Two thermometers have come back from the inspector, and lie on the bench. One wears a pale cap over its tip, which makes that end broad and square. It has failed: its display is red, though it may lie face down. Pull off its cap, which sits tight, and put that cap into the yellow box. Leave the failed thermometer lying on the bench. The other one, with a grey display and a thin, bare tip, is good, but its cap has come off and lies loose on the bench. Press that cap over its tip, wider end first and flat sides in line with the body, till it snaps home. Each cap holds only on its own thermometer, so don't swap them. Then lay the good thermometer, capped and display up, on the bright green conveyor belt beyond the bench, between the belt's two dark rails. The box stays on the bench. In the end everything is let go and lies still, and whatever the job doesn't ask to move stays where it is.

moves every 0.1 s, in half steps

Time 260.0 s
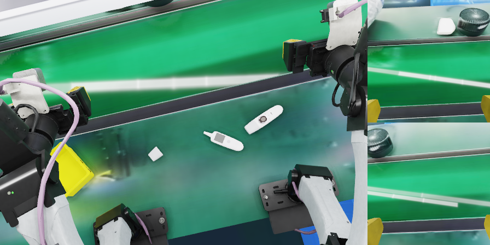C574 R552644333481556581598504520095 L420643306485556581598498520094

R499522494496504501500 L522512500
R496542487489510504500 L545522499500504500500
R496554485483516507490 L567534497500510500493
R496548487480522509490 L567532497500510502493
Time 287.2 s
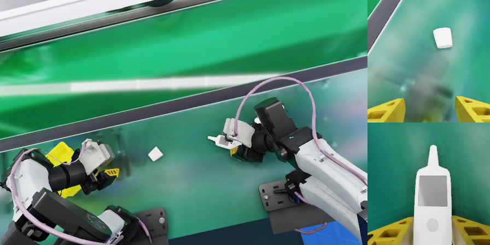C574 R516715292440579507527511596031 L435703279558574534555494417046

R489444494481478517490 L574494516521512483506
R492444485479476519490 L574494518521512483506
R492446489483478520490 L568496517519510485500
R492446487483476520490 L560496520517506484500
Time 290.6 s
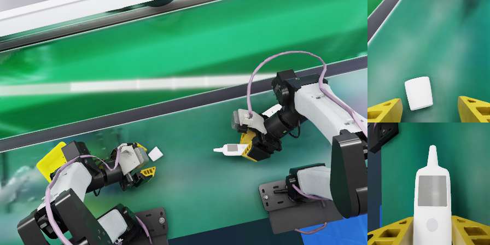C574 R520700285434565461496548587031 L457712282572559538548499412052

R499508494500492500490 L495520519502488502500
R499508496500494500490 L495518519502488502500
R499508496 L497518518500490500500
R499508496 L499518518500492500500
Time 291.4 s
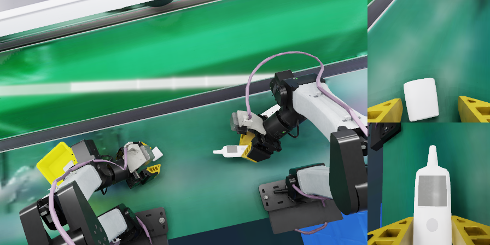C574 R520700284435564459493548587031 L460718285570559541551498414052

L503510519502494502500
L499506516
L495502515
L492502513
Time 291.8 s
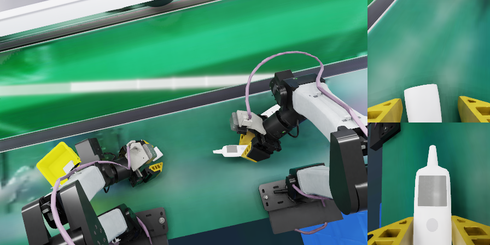C574 R520700284435564460493548587031 L461719286570559541552499415052

L492502509
L493504507502498502492
L495504505500498502492
L495504505500498502489
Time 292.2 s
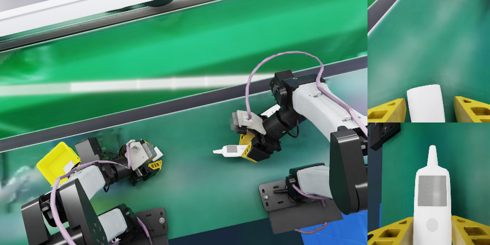C574 R520700284435564460493548587031 L461719287570558542552499415045

L495504503500498502494
L498506502500498502491
L498506502500498502493
L498506500500500502488
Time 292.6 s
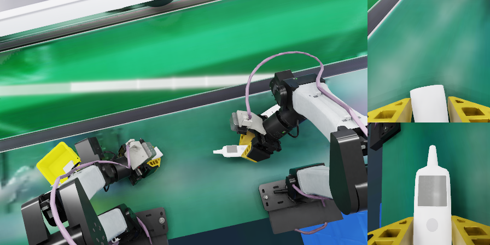C574 R520700284435564460493548587031 L460719288569558543553500415031

L499506496498500502491
L501506496498500502471
L501506496498500502474
L501506494498500502476
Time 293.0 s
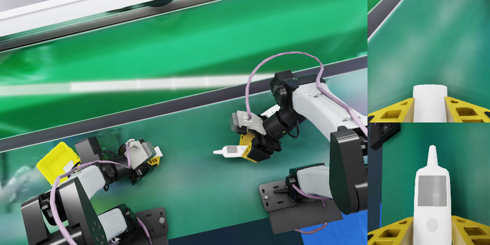C574 R520701284435564460493548587031 L460719288569558544553501415026

L501506494498500502476
L503480494496502501476
L507454493494502501490
L527438494484512497490
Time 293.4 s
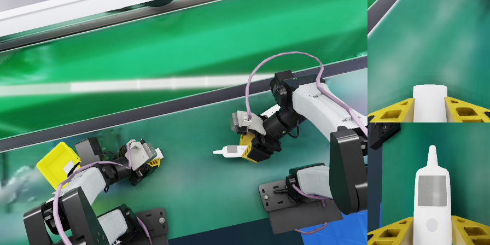C574 R520701284435564459493548587031 L461716287569560541552500415025

L545430499479522493490
L561442496468528487490
L567454488462528486490
L569462487460528485490
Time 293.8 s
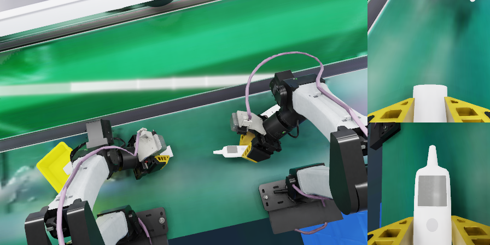C574 R520701284435564459493548587031 L471709286576562520536486408025

L567462488464528486490
L568460493466528486490
L570458495468528487490
L551464500476518486490
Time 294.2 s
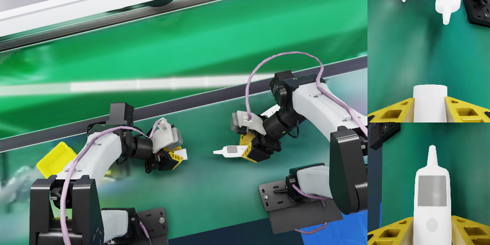C574 R520701284435564459493548587031 L480707284579562497521470407025

L546464501478514484490
L545464499480512485490
L550462502480516483490
L542464505486512484490
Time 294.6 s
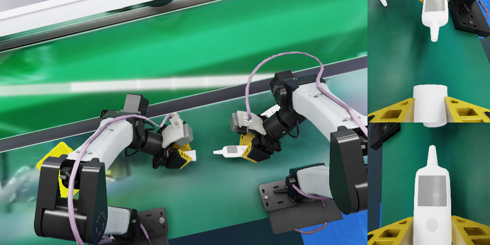C574 R520701284435564459493548587031 L486705283579559481510458410025

L536468506490506484490
L532472505494502487490
L531472507496500487490
L530474513498500488490
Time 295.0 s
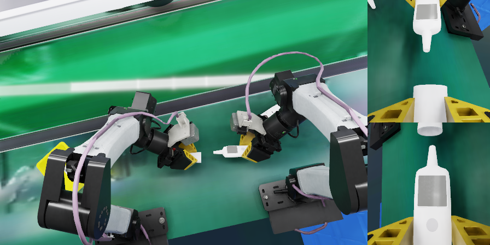C574 R520701284435564459493548587031 L490704281578557476507453412025

L532476517500498488490
L531476519500500486490
L529476519502498486490
L523476520502498486490
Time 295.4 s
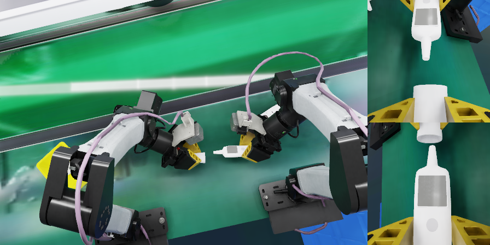C574 R520701284435564459493548587031 L492705281578557474506452413025

L517474519504498486490
L516474517504498486490
L514474516504498488490
L514474516504498486490
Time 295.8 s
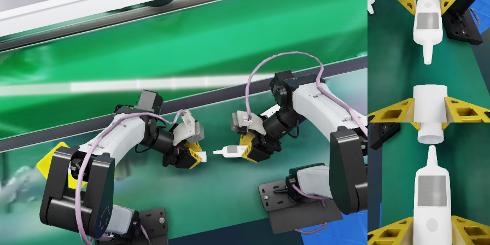C574 R520701284435564459493548587031 L493704282579556475507452413025

L512476514504500488490
L509482509503500492490
L505490505
hold
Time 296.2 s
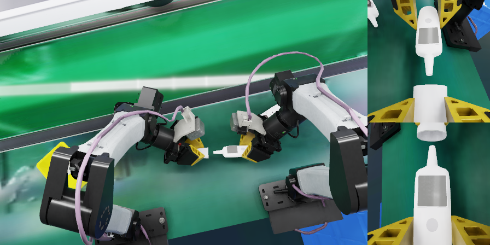C574 R520701284435564459493548587031 L494702284582553476505453412025

hold
hold
hold
L504500501500496498490
L512502502500494498490
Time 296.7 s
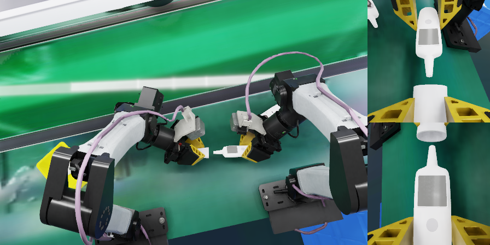C574 R520701284435564459493548587031 L495701284582552477505453412025

L518502501500494498490
L521502497
L520502499
L518504499
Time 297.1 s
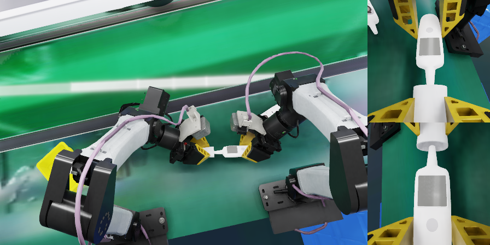C574 R520701284435564459493548587031 L498701284583552478506453412025

L514504498
L512504498
L512504498
L512504498
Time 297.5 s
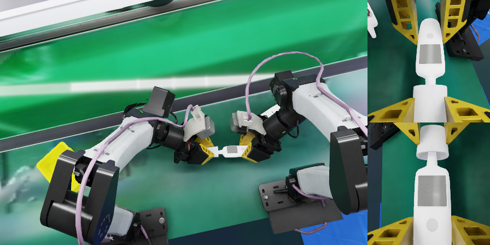C574 R520701284435564459493548587031 L501701284583552478506452413025

L507504497
L502504498
L498504498
L496504497
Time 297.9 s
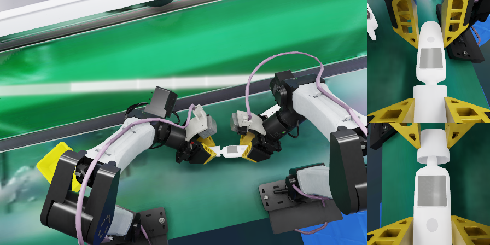C574 R520701284435564459493548587031 L502701284583551478507452413025

L497504495
L497504495
L497504495
L498504500
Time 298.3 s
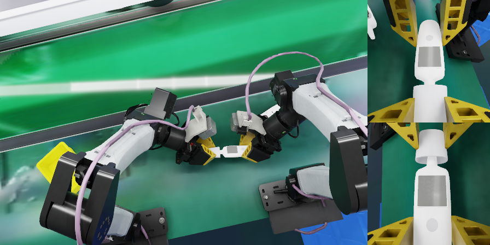C574 R520701284435564459493548587031 L502701284583551478507452413025

hold
hold
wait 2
L502502500
L506504501
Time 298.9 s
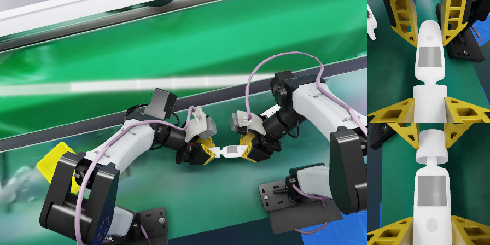C574 R520701284435564459493548587031 L502701284583551479507452412025

L506504501
L504504501
hold
hold
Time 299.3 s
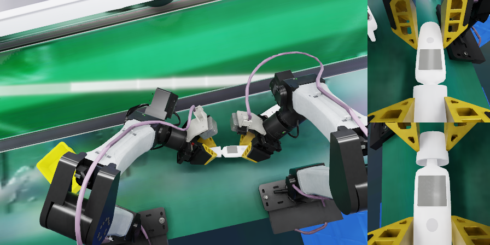C574 R520701284435564459493548587031 L503701284583551479507452412025

L500504500
L500504500
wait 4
L504502501
L508502499
L508502501
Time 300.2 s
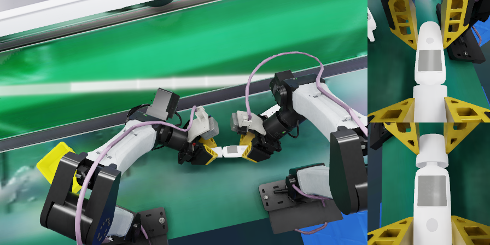C574 R520701284435565459493548587031 L503702284583552478507452412025

L504502503
hold
hold
R491496503499502506490 L508496503503502494490
R485492506500502510490 L515490505506502491490
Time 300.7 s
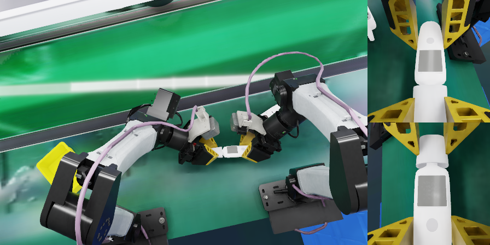C574 R520701284435565459494548587031 L503702284583552478507452413025

R479486507502504514490 L521484505506504487490
R472482510501504520490 L525478506509506483490
R466476513502506525490 L529472507511508480490
R459472516503506531490 L535466510514510476490
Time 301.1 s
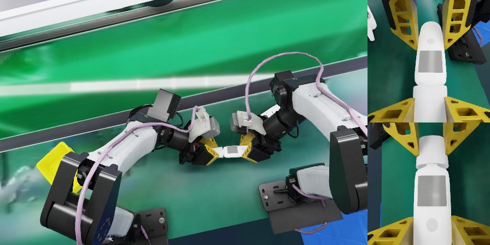C574 R520701284436565459494549587031 L504702284583552479508452413025

R455470515505506533490 L537462508514512474490
R453466517504506537490 L541458509517512472490
R453466517504506537490 L539458508517512472490
R455466517503508535490 L537458510514512474490
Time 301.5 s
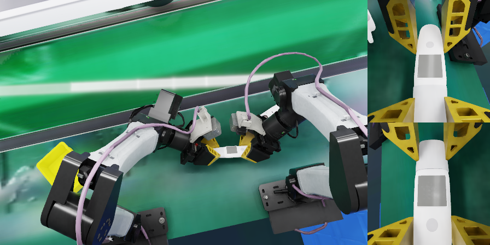C574 R520701284435565459494548587031 L505702284583552479507452412025

R457466517503508535490 L533458509514510474490
R457466517503508533490 L531460509514510474490
R466472513502506527490 L525468508511508480490
R474478510501504520490 L517474507508506485490
R485484508500502512490 L509482506506504491490
R491490505501502506490 L501490504503502494490
R493492503 L499490504501502496490
R498494502500500502490 L495496503500500500490
R502498498498500498490 L492500501498500502490
R509502497499500494490 L488504500495498503490
R509502497499498494490 L488504500495498505490
R509502497 L490504500
R507500497 L490502500497498504490
R502498500498500498490 L494498501498500502490
R498494502500500502490 L498496502500502498490
R498494502 L498496502
R498494502 L498496502
R498496502 L498496502
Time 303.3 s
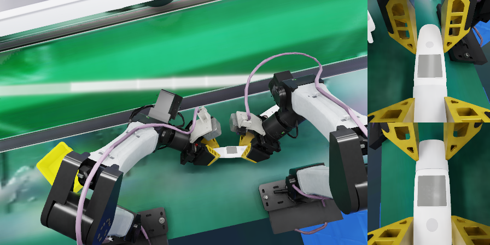C574 R520701284435565459494548587031 L505702284583552479507453412025

R498496502 L498496502
R498496502 L498496502
R498496502 L498496502
R498496502 L500496502
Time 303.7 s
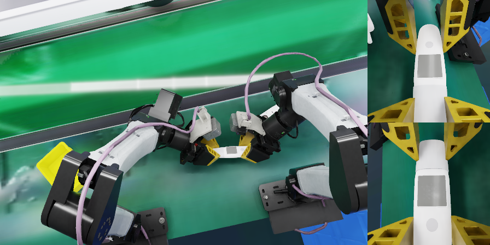C574 R520701284435564459494549587031 L505702284583551478506453412025

R500496502
hold
hold
hold
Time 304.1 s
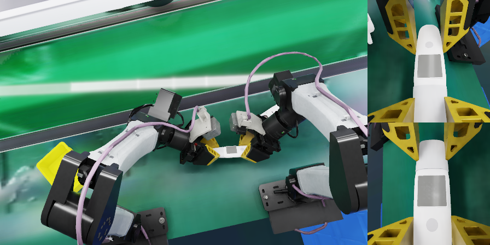C574 R520701284435564459493549587031 L504702284583551478506452412025

hold
L500500502500500500532
L500500502500500502532
L500500502500500502526
hold
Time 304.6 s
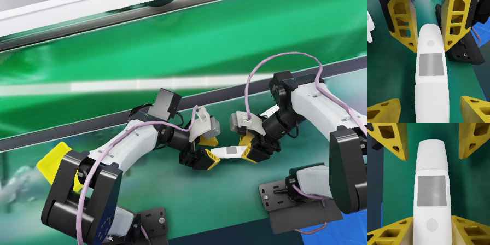C574 R520700284435564459493549587031 L504702284583551478506451413056

hold
hold
L485492504
L470484507
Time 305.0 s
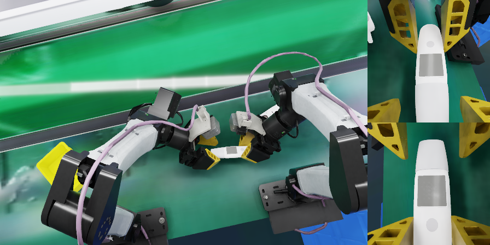C574 R520700284435564459493549587031 L503701284583551478506452413056

R503508521 L447472512
R508516540502502500490 L433464512
R500518565506506499490 L441468499
R491518580515508496490 L458476487496506499500
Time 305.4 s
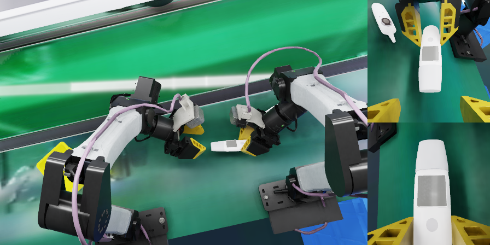C574 R520702290434564460494549587031 L494696290584552482509455411056

R482514588519510497490 L469484477492506499500
R477514594519514495490 L481492479492506499500
R475516595517516495490 L488494484494504499500
R473516595517516493490 L496496485
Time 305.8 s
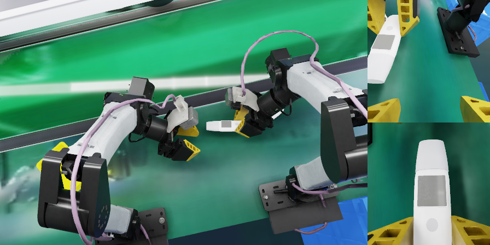C574 R517702303433568470500540592031 L492694289583551479506454411056

R472514599519518493490 L498498489
R472514601519518493490 L499498492
R472514601519518495490 L499498494
R471516603521518495490 L499498496
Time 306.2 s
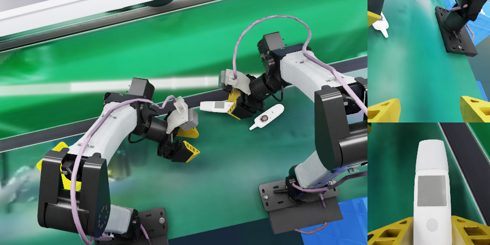C574 R512704317433572481507532594031 L491694288583551478506453412056

R471516603521518495490
R471514605521518495490
R470512609523520496490
R470510609523520496490
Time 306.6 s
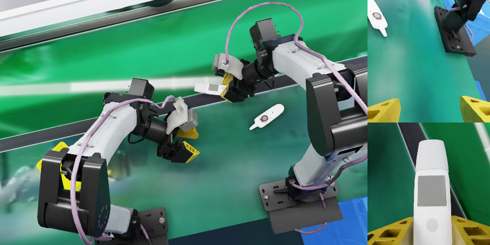C574 R508705330434574492515524596031 L491694287583551478506453412056

R468510608523520496490
R468510610525520496490
R468510612525520496490
R470510611525520496490
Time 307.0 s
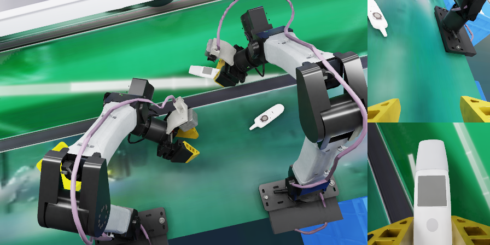C574 R504707344436576503523516596031 L491694287583551478506452412056

R470520611525518498490
R470530609525516498490
R476530589520514499490
R481536566516510499490
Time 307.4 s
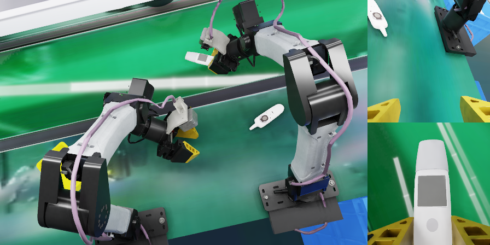C574 R501711355437577511528510595031 L491694287583551478506452412056

R486536546516508501490
R488536537514506502490
R489534531512504502490
R492526523510504502490
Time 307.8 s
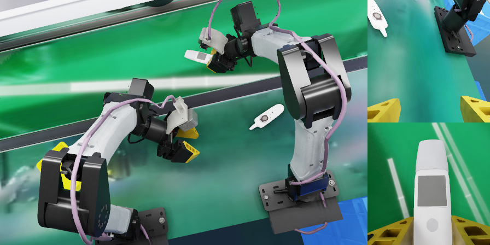C574 R500717359438577514530507595031 L491694287583551478506452412056

R493518517508504501490
R494512515508504501490
R494512511508502501490
R494512509506502501490
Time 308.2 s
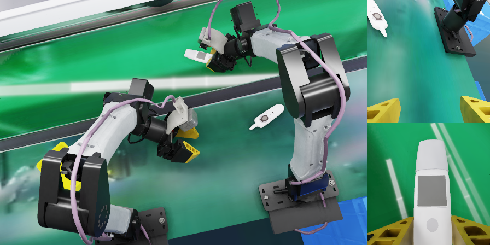C574 R500717360438577516530506595031 L491694287583551478506452412056

R494512509506502501490
R497512508504502501522
R497508506504502501522
R499506504502502498520
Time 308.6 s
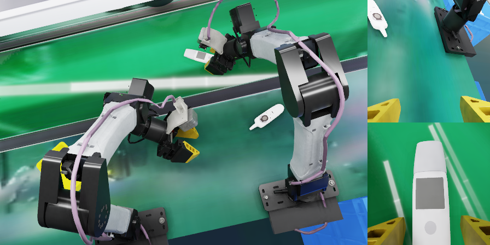C574 R500718361437576518531504595051 L491694287583551478506452412056

R500506500
R502506498
R502504498
R509490495
R513476492
R520454491
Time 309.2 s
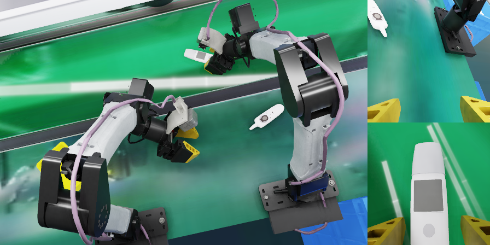C574 R499718361438576518531503595051 L491694287583551478506452412056

R524438488
R524426490
R522420500
R519426507508500503500
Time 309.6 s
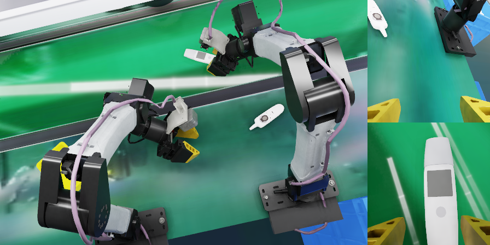C574 R501714358439578515532507595051 L491694287583551478506452412056

R513430510510498504500
R510432512510498504500
R508432513510498504500
R510430514511498506500
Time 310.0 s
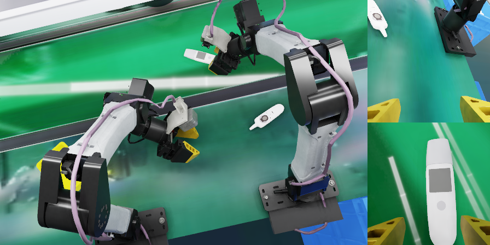C574 R503711357440579514532508594051 L491694287583551478506452412056

R510428514511498506500
R510430514511498506500
R508430513511498506500
R504436513511498506500
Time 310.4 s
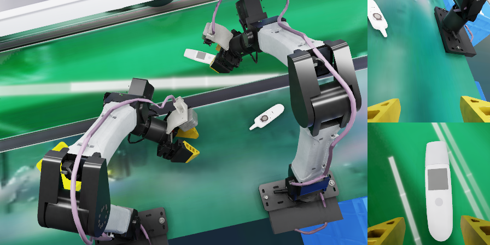C574 R504709358440579514532507594051 L491694287583551478506452412056

R504442513511498506500
R502446512511498506500
R502446514513498506500
R502446514513498506500
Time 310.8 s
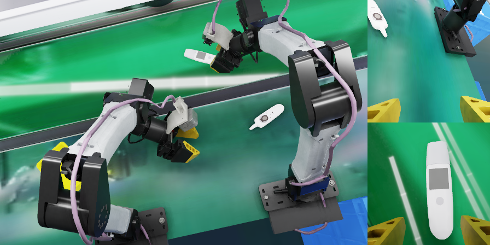C574 R504708357440579514532508594051 L491694287583551478506453412056

R502446514513498506500
R502452514511498506500
R500468510507498505500
R498490500
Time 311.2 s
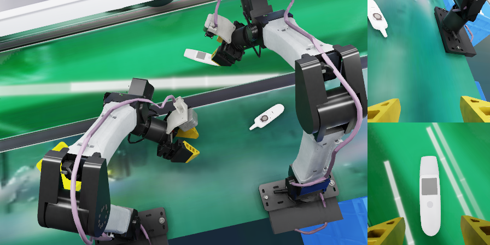C574 R504701360438576519532502595051 L491694287583551478506453412056

R497504493
R497506493
R499506496
R499506496
